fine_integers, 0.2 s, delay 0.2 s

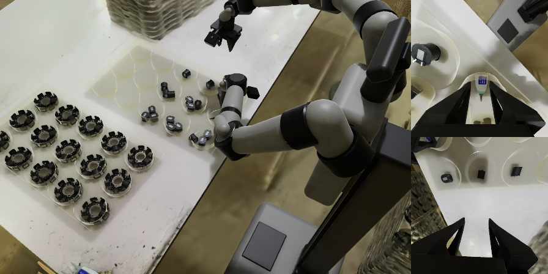R 514 -332 158, 0 0 -100, 99 -14 0, 49. L 398 -141 32, 0 0 -100, -64 77 0, 37. Camera 42 666 1110, 28 -50 -82, -87 -49 0
51360,-33204,15836,-23655,-20632,54,4900,39761,-14142,3187,-10734,29523,-58,3725

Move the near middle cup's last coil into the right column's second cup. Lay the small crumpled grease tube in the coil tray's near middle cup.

51188,-33406,15750,-23681,-20637,43,5008,39912,-11436,11488,-10788,29448,132,3812
